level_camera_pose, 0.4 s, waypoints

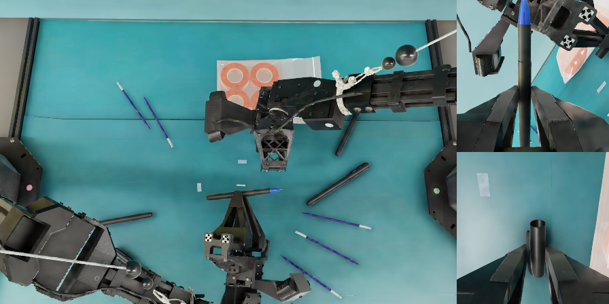R 78 786 267, -2 100 1, 0 -1 100, 12. L 22 697 135, 9 -8 99, 47 88 3, 9. Camera 801, 0 95 30, 100 0 0
R520697317498600501500499600012 L506674284509492599547588503009

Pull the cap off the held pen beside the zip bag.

R519697317499600501500499600026 L505675284509492599548588502000
